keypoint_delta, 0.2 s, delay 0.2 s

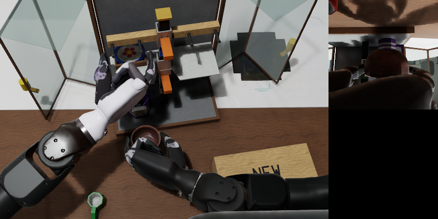R -34 765 335, -13 52 84, -99 0 -15, 62, tips -26 79 166, -27 160 171, -36 102 114, -47 103 106, -63 105 95. L -76 633 445, -15 -14 98, 98 9 16, 75, tips 14 90 156, 12 181 151, 27 113 100, 43 111 100, 65 111 101. Camera 858, 0 89 46, 100 0 0

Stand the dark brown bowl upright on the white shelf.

R590429551444496502489498487t500500500i500499500 L500500500505501501495500499t500501500i500499500m500500500
